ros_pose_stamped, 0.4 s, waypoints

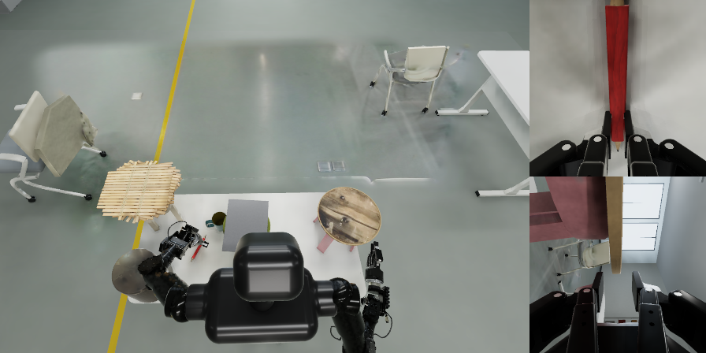R 251 -527 250, 97 -26 0, 0 0 100, 31. L 354 321 15, 19 -8 -98, 42 91 0, 13. Camera -95 5 1431, 52 -3 -85, -2 -100 2
right_pose: {position: {x: 0.2515, y: -0.5269, z: 0.2496}, orientation: {x: 0.562, y: 0.431, z: 0.432, w: 0.559}}
right_gripper: {position: 0.0314}
left_pose: {position: {x: 0.3545, y: 0.3207, z: 0.0153}, orientation: {x: 0.215, y: 0.971, z: -0.021, w: 0.102}}
left_gripper: {position: 0.0131}

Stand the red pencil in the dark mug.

right_pose: {position: {x: 0.2516, y: -0.5269, z: 0.2494}, orientation: {x: 0.562, y: 0.430, z: 0.431, w: 0.559}}
right_gripper: {position: 0.0322}
left_pose: {position: {x: 0.3535, y: 0.3205, z: 0.0372}, orientation: {x: 0.215, y: 0.971, z: -0.021, w: 0.102}}
left_gripper: {position: 0.0000}
